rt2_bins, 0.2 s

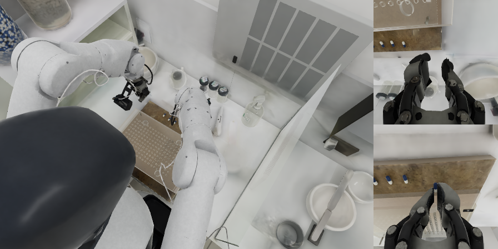R 477 30 62, 1 -1 -100, -1 -100 1, 4. L 455 285 139, 0 -1 -100, 0 100 -1, 19. Camera 143 -190 999, 33 24 -91, 59 -81 0

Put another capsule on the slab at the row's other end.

0 127 139 116 128 129 127 255 128 128 128 128 128 128 215
